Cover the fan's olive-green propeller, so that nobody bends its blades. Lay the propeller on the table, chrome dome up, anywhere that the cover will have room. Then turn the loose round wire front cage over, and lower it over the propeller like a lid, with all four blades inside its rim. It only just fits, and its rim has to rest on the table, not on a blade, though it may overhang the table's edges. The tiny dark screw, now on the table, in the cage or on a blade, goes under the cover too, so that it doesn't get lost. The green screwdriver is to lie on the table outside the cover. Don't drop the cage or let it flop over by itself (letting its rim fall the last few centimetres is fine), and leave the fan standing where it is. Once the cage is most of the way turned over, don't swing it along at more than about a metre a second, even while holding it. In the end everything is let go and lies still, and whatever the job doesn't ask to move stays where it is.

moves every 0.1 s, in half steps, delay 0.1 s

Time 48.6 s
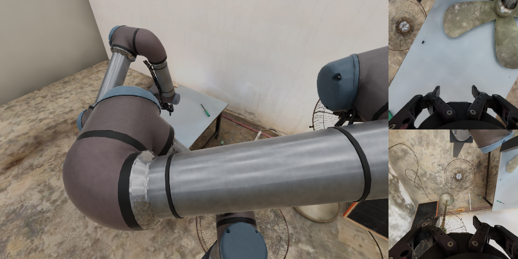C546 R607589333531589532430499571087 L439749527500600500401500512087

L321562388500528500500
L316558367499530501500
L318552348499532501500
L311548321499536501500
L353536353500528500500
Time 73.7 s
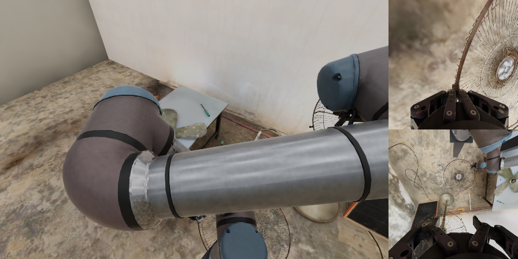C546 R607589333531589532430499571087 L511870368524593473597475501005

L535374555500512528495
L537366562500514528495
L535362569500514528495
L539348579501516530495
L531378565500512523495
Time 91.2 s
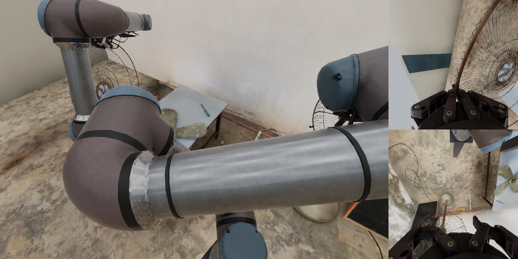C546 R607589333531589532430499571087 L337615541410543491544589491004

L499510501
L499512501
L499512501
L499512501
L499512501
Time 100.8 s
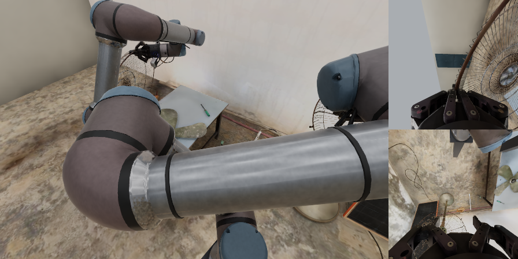C546 R607589333531589532430499571087 L404619524400504495504600502004

L508510497
L507510499
L504508499
L504508499
L504508499
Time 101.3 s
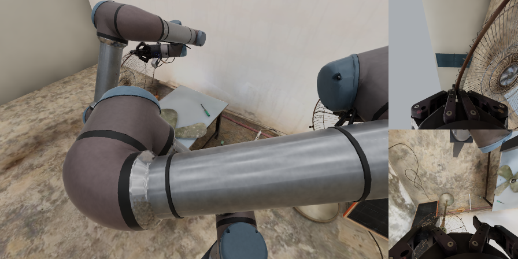C546 R607589333531589532430499571087 L405619524400503494503600502004

L501508499
L501508499
L501508499
L501508499
L510510490
L517512480500500503496
L523514472
L527514465501500504496
L530514462
L531516460501500504496
L500500500500500500496
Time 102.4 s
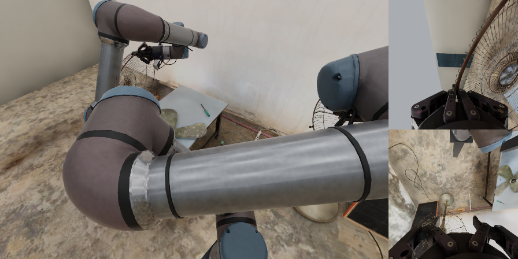C546 R607589333531589532430499571087 L408619521400502494502600503004

L500500500
L499490507
L499488507
L500488506
L500490503
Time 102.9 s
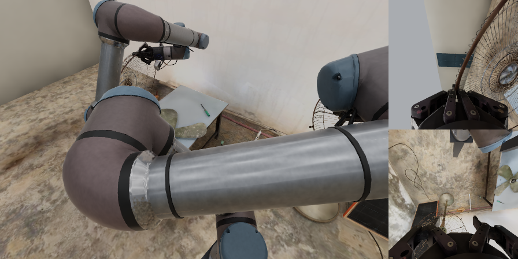C546 R607589333531589532430499571087 L409619520400502494502600503004

L500494500
hold
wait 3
L501500487501500501495
L504502476504500501495
L507504465506502503495
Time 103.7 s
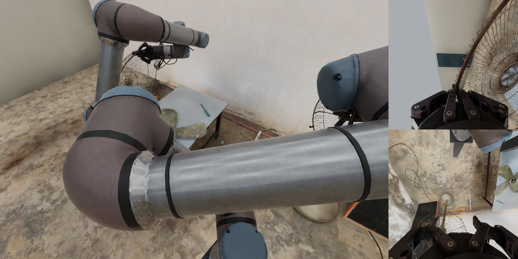C546 R607589333531589532430499571087 L409618520400502494502600503004

L511506458506502503495
L511506455508502503495
L513506453508502503495
L514506452508502503495
L511506458507502501495
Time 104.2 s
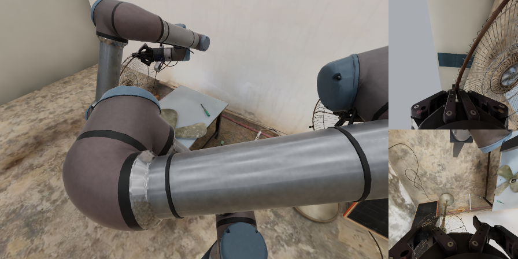C546 R607589333531589532430499571087 L411618514400501495501600506004

L518508462507508504514
L524510468506512506511
L530512470506518506511
L531512475504520507511
L531512477504520507500
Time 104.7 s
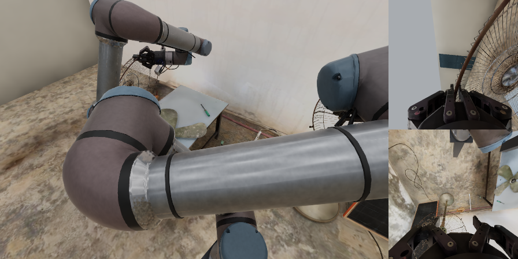C546 R607589333531589532430499571087 L413619508400499500499600509015

L530512479504518507500
L524510485504514504500
L523510489503512506540
L521508493503512506540
L523508494501510504540
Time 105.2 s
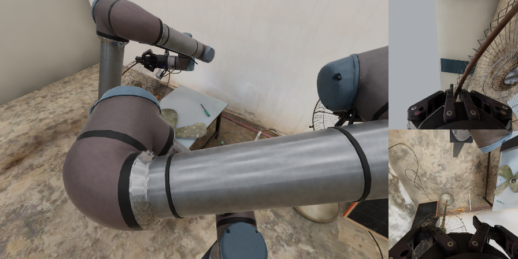C546 R607589333531589532430499571087 L417621505400496508497599512015

L523508497501510504540
L521510499501510504540
L520510497501510504540
L518510499501508504532
L516510499500508506532
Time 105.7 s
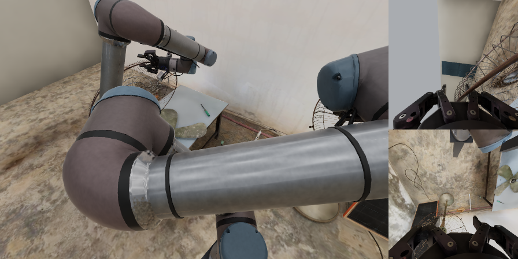C546 R607589333531589532430499571087 L420621505401494513495599513055

L516508499499506504519
L513508499500506503500
L513508499500506503500
L511508500
L511508500
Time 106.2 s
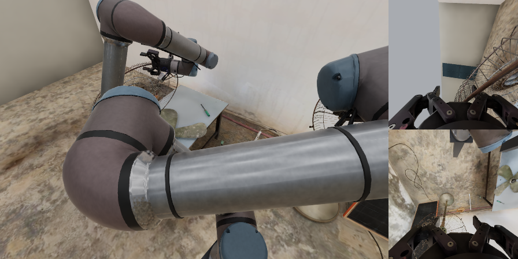C546 R607589333531589532430499571087 L422622505402492516494599513087

L510508499500504503500
L510506499
L510506499500504503500
L510506499
L510508499500504503500
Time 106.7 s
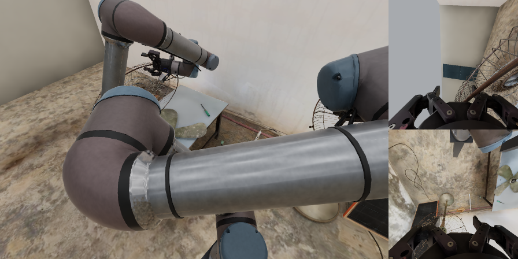C546 R607589333531589532430499571087 L424622504402491518493599513087

L510508499
L508508500500504503500
L508508500
L508506500500504503500
L506506500
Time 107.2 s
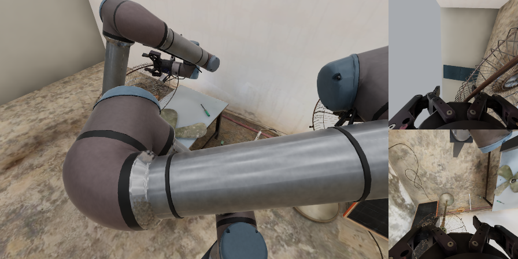C546 R607589333531589532430499571087 L425623504402490519492599514087

L506506500
L503504500
L503504500
L501504501
L500504500
L500504500
L500506500
L501506499
L501504499
L503504500
L503504500
L503504500
L501504501
L501504501
L500504500
L500504500
L500504500
L500504500
L500504500
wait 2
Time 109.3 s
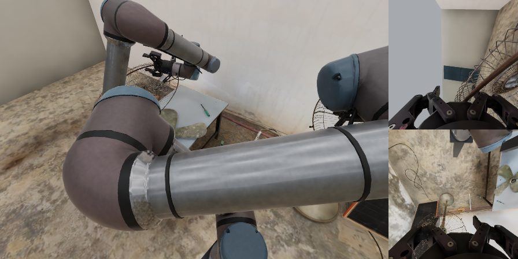C546 R607589333531589532430499571087 L425623504403489521491599514087

hold
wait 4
L510506501499502499500
L535528504497504494500
L574560509493510490500
L617598510490514484500
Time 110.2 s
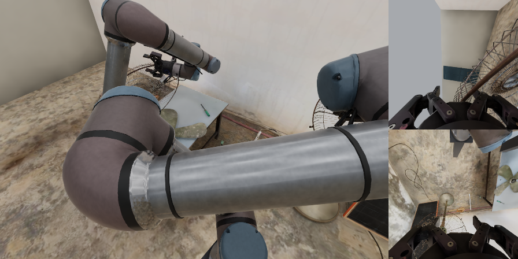C546 R607589333531589532430499571087 L427624505403490522492599513087

L661634509486520480500
L698662503482526476500
L663632499484522479500
L680644491482524479500
L688652482480528477500
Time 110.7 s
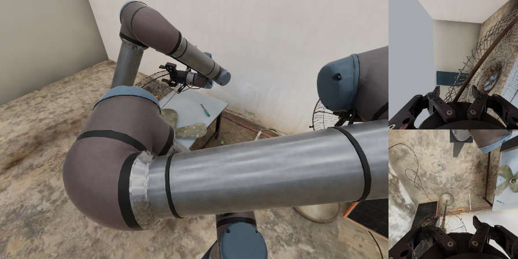C546 R607589333531589532430499571087 L449643506405501532503600507087

L701662472477530477500
L660628476482524482500
L653620469482524482500
L633604469484522484500
L609584473487518487500
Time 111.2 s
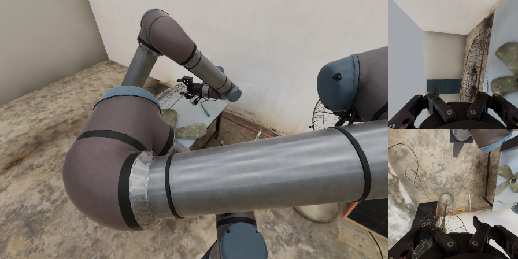C546 R607589333531589532430499571087 L475664503411514543514599496087

L576558480492514491500
L547536487494508494500
L525518494497504497500
L513508496
L507502499
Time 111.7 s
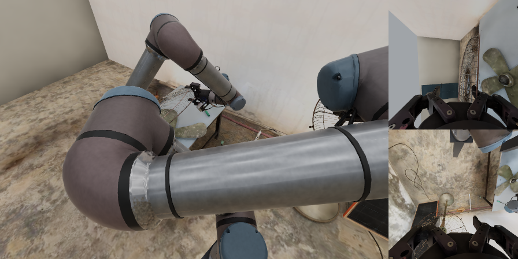C546 R607589333531589532430499571087 L486673500415520548517598490087

L504500499
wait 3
L510508504
L530532513500502500500
L561572524
L595620538500506500500
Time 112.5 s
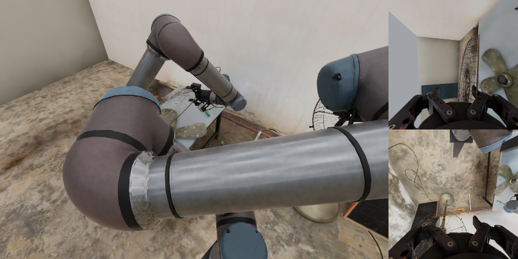C546 R607589333531589532430499571087 L488674500415520549518598490087

L622670548500508500500
L638718554500510500500
L610682543500508500500
L607710543500510500500
L599734540500510500500
